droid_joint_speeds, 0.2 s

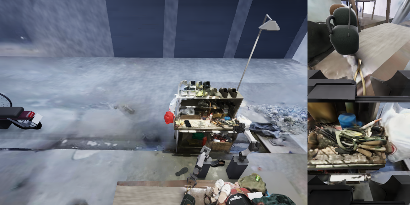R joints 1 71 70 -42 1 1, 328 -248 292, 73 0 -69, 0 -100 0, 73. L joints 142 112 37 46 -2 -1, -349 512 58, -72 51 -47, 58 82 0, 74. Camera -1209 934 1946, 81 2 -59, 3 -100 0

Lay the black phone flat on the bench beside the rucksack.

[0.00, 0.00, 0.00, 0.00, 0.00, 0.00, 0.02, -0.26, -0.29, 0.06, -0.56, 0.00, 0.04, 0.00]
